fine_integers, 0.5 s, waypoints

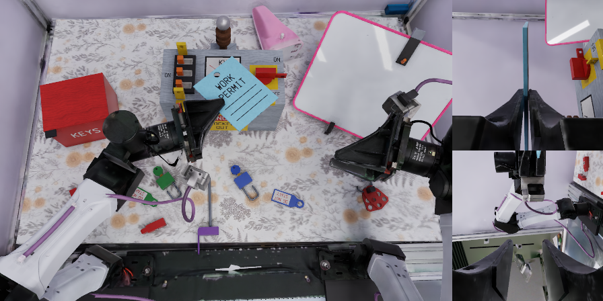R 184 -175 350, 36 92 -11, -2 -11 -99, 33. L 301 31 308, 24 -97 -2, -5 1 -100, 4. Camera 22 27 893, 31 -1 -95, -3 -100 0
18435,-17458,35032,-16611,2951,-3011,3304,30085,3058,30823,-3034,21255,-20989,378

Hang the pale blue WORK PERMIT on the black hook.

18389,-17440,35111,-16585,3045,-2927,3322,25819,-2860,33246,-453,21277,-22777,0
